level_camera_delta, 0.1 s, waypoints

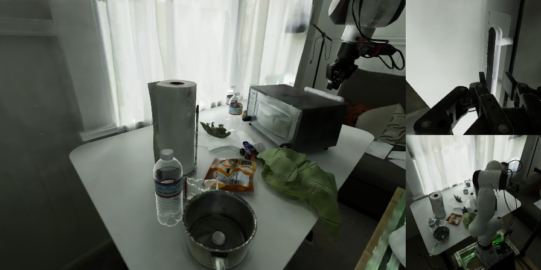R 539 172 811, -5 99 13, -95 0 -31, 30. Camera 419, 1 45 89, 100 -3 0

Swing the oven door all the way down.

R498527499500500500501
